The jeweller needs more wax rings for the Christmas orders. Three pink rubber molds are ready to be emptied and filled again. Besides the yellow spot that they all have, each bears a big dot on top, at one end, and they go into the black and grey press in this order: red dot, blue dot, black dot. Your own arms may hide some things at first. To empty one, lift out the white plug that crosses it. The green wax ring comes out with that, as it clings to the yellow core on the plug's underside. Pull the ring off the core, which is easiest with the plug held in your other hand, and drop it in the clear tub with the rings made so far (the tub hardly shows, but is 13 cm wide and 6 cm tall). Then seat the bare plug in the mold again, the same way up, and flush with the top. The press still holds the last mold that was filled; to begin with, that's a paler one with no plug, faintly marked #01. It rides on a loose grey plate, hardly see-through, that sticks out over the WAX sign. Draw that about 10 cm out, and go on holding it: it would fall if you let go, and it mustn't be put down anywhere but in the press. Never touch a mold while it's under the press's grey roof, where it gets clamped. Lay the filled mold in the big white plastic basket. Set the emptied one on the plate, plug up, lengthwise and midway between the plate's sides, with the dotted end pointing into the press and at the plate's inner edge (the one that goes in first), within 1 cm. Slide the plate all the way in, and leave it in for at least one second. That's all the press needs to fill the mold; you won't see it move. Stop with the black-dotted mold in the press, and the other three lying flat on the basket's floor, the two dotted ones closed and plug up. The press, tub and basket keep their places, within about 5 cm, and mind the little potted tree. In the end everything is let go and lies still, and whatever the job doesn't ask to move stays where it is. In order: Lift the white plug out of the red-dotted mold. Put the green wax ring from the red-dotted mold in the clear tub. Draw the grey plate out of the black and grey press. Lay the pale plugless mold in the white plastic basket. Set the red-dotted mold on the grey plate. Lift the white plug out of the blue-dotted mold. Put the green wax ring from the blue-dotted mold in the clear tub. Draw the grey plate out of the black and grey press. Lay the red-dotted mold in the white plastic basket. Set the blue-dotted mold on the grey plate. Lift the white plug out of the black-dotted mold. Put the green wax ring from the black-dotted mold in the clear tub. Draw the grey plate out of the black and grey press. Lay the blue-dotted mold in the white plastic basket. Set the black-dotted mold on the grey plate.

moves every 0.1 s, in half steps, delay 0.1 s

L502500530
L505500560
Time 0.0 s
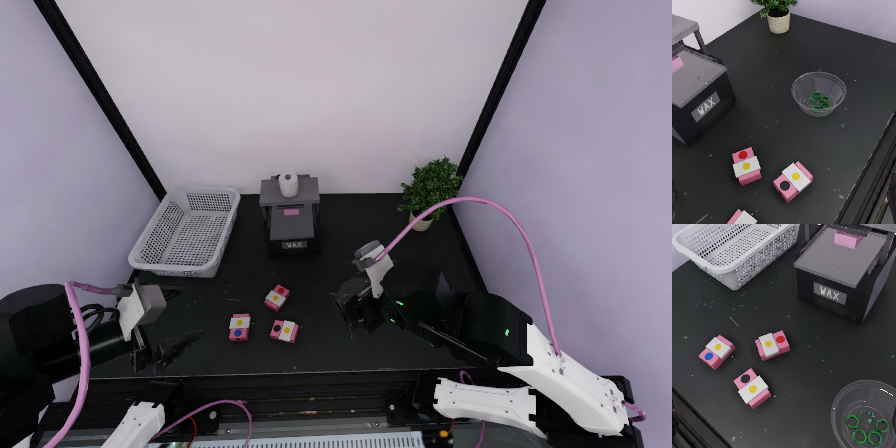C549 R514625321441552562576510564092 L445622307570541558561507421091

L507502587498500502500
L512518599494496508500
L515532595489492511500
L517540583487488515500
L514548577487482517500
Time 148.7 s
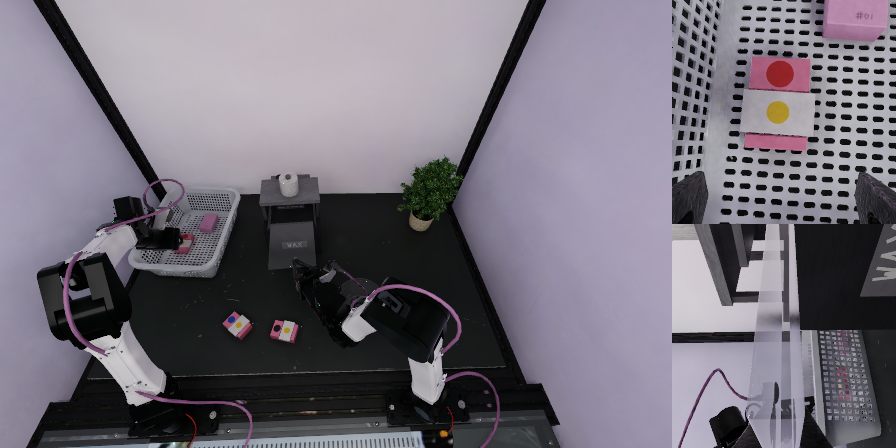C549 R477675368446499584499600501008 L377684395496582558600502504064

L571482440488470493500
L559486447488474493500
L557472451494472496500
L555472449498470498500
L566480436496468498500
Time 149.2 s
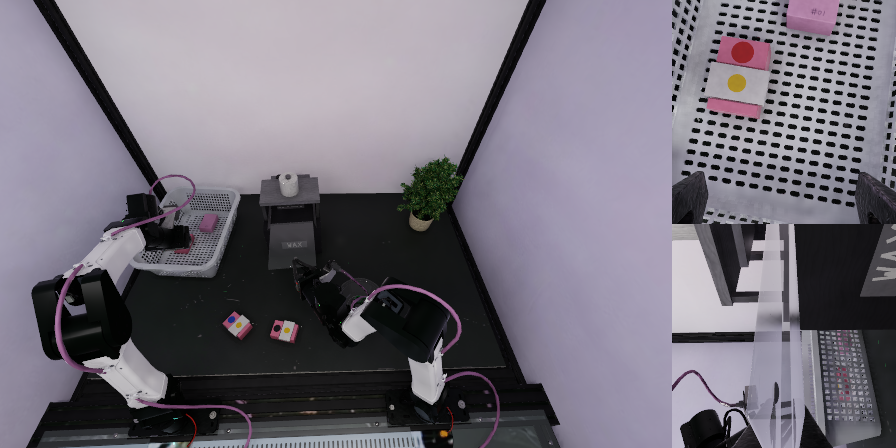C549 R477675368446499584499600501008 L388680388491584554599500517064

L557486447496474498500
L553484447498472500516
L549492443498468500516
L560498429496466500511
L551496443496472500500
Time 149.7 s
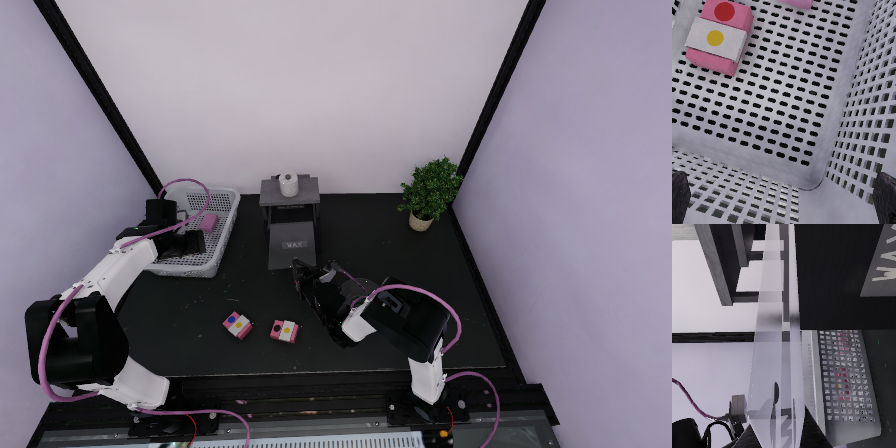C549 R477675368446499584499600501008 L402678378485584552596500527079

L545496442498470500500
L542502438498466502500
L552512425494464502500
L544508438496470502500
L536506438498468502500
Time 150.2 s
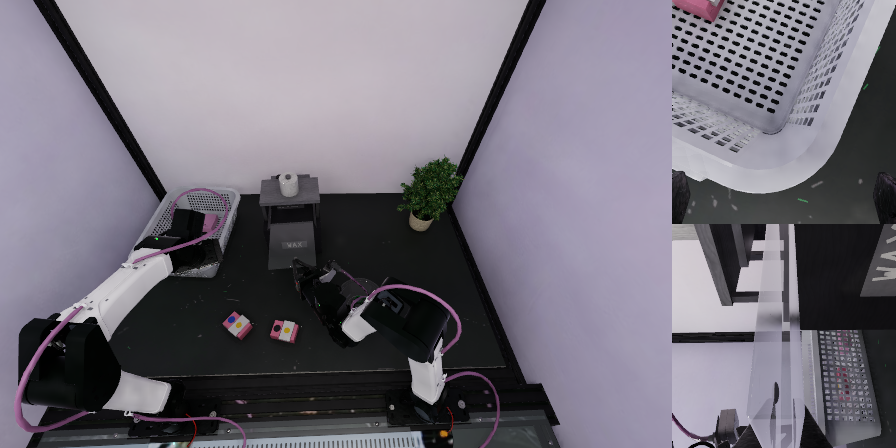C549 R477675368446499584499600501008 L415677369480584550593499538080

L532512432498464504500
L543518420496462504500
L536512434496470504500
L528514433498466504500
L522518429498462506500
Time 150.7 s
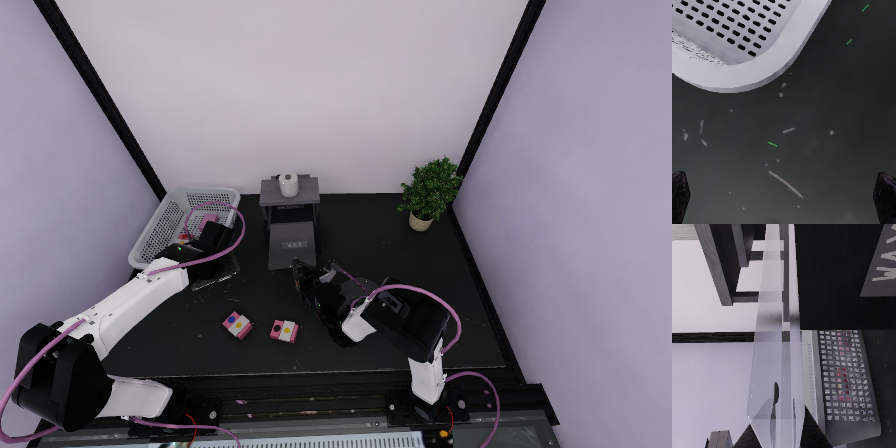C549 R477675368446499584499600501008 L425679360475585546587498550080

L531524418498462508500
L526518431498470508500
L518522431500466508500
L514528431499462510500
L520536421497462512500
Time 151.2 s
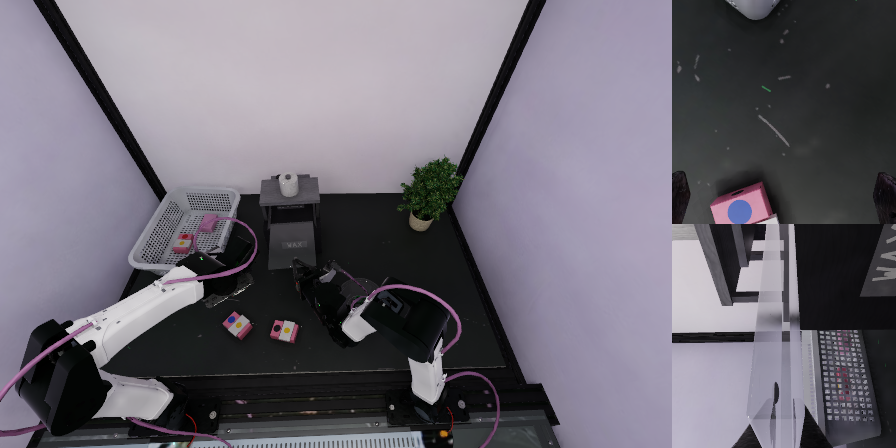C549 R477675368446499584499600501008 L434681349470585543578496562080

L516534433495470514500
L508540432495468514500
L506540432497464514500
L510544426499466514500
L508538434497472516500
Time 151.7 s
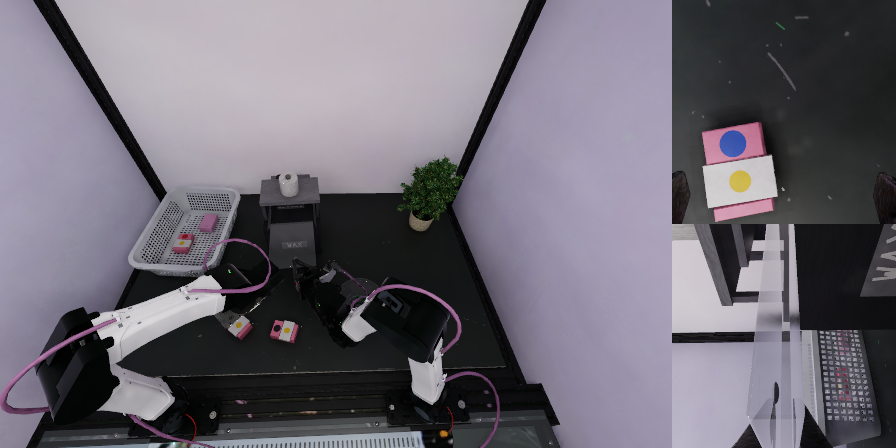C549 R477675368446499584499600501008 L444688338466586537569497572080

L491540449499474516500
L482538461499476514500
L480538467499480514500
L484536471499486514500
L487530477499490512500
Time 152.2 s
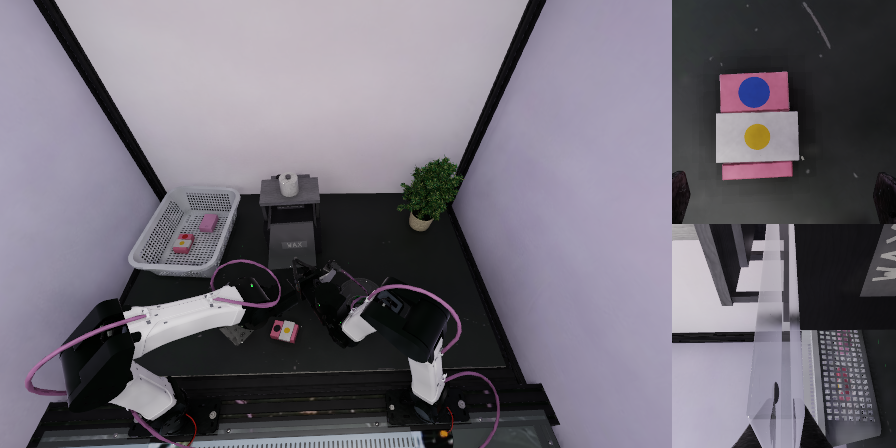C549 R477675368446499584499600501008 L446695332460586533560498580080

L487526479499492512500
L487524481497492512500
L487524481497494512500
L487524479497494512500
L487522477495496512500
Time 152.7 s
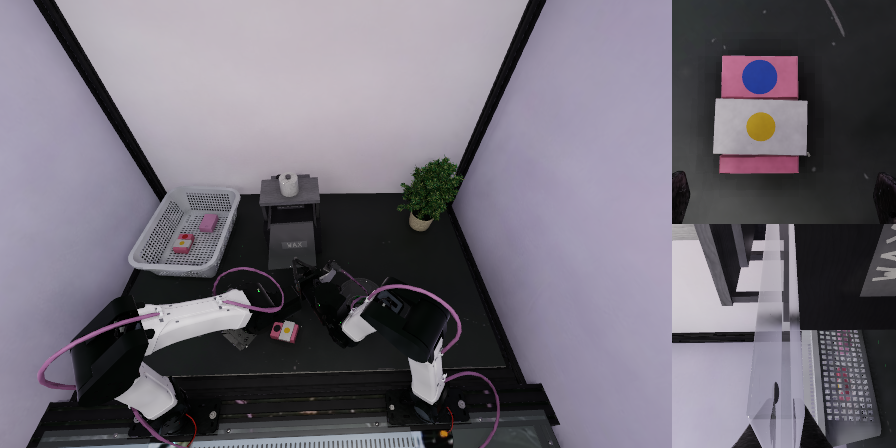C549 R477675368446499584499600501008 L446698331459585532557497582080

L487516479495496512500
L485512483495498512500
L483508485495498514500
L483508485495498514500
L481506483495498514500
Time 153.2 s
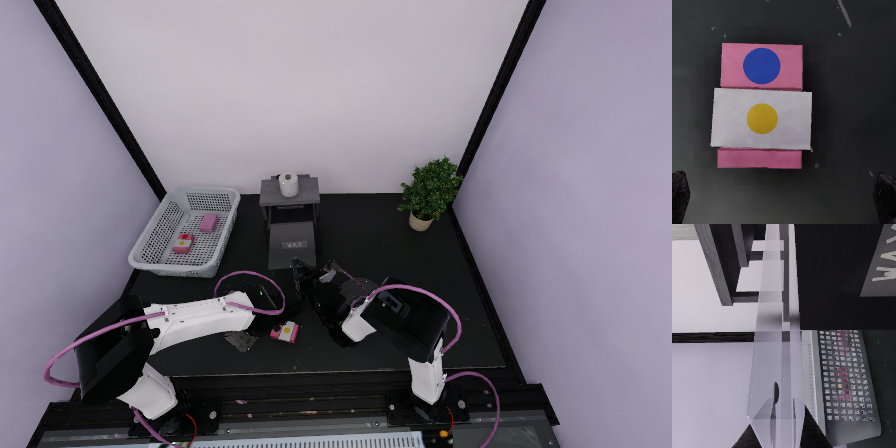C549 R477675368446499584499600501008 L447700330459585532556496583080

L481506485495500514500
L481504485495500514500
L481504485495500514500
L481504485495500514500
L483504485495500514500
L481504485495500514500
L481504485495500514500
L481504485495500514500
L479520483495502516500
L477534483493504518500
L477534485495504518500
L482532491497504514500
